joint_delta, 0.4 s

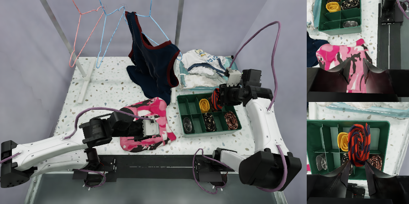R joints -11 68 61 -51 -11 -15, 274 -333 180, 55 9 -83, 13 -99 -2, 37. L joints -66 55 43 -19 12 19, 111 13 202, 17 -85 -50, -98 -9 -17, 30. Camera -107 12 854, 48 0 -87, 0 -100 0

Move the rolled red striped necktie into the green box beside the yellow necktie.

R663428452553609655463 L500500500500500500499
